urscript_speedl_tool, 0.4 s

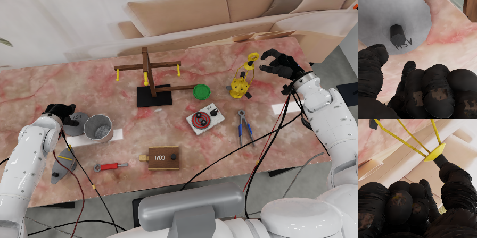R 329 672 543, -95 18 25, -25 2 -97, 31, tips 9 -124 200, 7 -169 199, 8 -122 130, 21 -121 123, 31 -118 111. L -476 847 383, 23 97 11, -42 -1 91, 38, tips -13 117 191, -12 170 193, -1 122 125, 9 123 120, 18 125 100. Camera 914, 0 91 41, 100 0 0

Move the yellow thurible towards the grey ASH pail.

speedl(in_tool([0.002, -0.002, 0.085, -0.02, -0.01, -0.02]), a=5) # right
rq_move(164) # right
set_thumb([0.000, 0.000, 0.000]) # right
set_index([0.000, 0.000, 0.000]) # right
set_middle([0.000, 0.000, 0.000]) # right
set_ring([0.000, 0.000, 0.000]) # right
set_little([0.000, 0.000, 0.000]) # right
speedl(in_tool([0.000, 0.001, -0.001, 0.00, 0.00, 0.00]), a=5) # left
rq_move(147) # left
set_thumb([0.000, 0.000, 0.000]) # left
set_index([0.000, 0.000, 0.000]) # left
set_middle([0.000, 0.000, 0.000]) # left
set_ring([0.000, 0.000, 0.000]) # left
set_little([0.000, 0.000, 0.000]) # left
